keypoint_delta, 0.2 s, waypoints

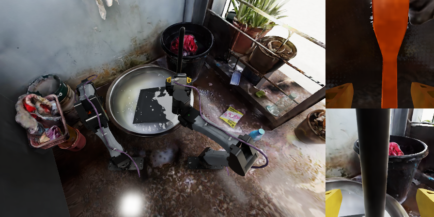R 72 607 518, 7 0 100, 100 -3 -7, 75. L -432 892 501, -8 100 -4, -7 3 100, 57. Camera 958, -1 87 50, 100 2 0

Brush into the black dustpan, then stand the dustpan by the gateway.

R497494520509501498483503502 L495529505481495497483501515
